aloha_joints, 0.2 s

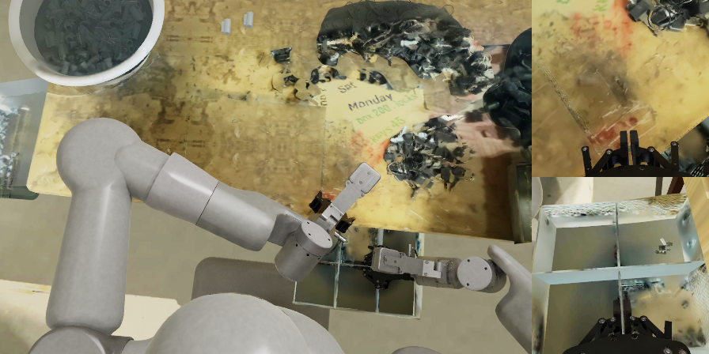R joints 36 98 -81 -122 33 -11 41, 195 -209 -58, 0 72 -69, 100 -1 0, 3. L joints -87 2 103 -113 -137 4 73, 308 -138 11, 45 -30 -84, -55 -84 1, 3. Camera 151 -7 958, 21 2 -98, 11 -99 0
[-1.521, 0.038, 1.796, -1.966, -2.387, 0.076, 1.281, 0.04, 0.634, 1.704, -1.414, -2.121, 0.581, -0.186, 0.708, 0.04]

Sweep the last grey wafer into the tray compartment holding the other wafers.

[-1.530, 0.041, 1.799, -1.989, -2.412, 0.065, 1.290, 0.04, 0.634, 1.704, -1.414, -2.121, 0.581, -0.186, 0.708, 0.00]
